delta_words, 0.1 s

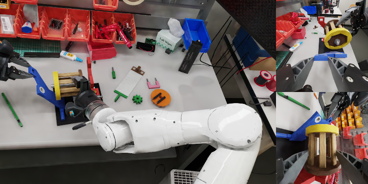R -100 709 525, -55 36 75, -10 -92 37, 70. L -271 705 566, 74 64 20, 27 -1 -96, 34. Camera 858, 15 79 60, 98 -18 0

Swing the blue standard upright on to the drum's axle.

R right 4 away 2 close 41 L right 0 close 34
